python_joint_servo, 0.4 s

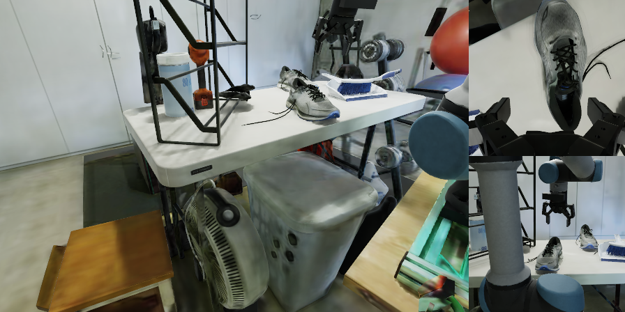R joints -213 -98 109 -112 -87 181, 478 -137 206, 19 -6 -98, 56 83 6, 85. Camera 56 653 253, 68 -58 -44, -66 -75 -3
arm.servo_j([-3.725, -1.703, 1.896, -1.958, -1.512, 3.167])
arm.gripper.move(0.085)

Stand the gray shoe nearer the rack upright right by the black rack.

finish()
